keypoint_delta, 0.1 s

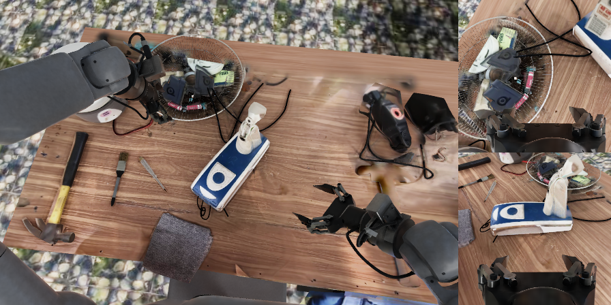R 185 755 185, -54 71 46, 65 0 76, 87. L -174 771 460, 23 93 28, 31 20 -93, 87. Camera 927, 0 93 38, 100 0 0

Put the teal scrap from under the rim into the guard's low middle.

done
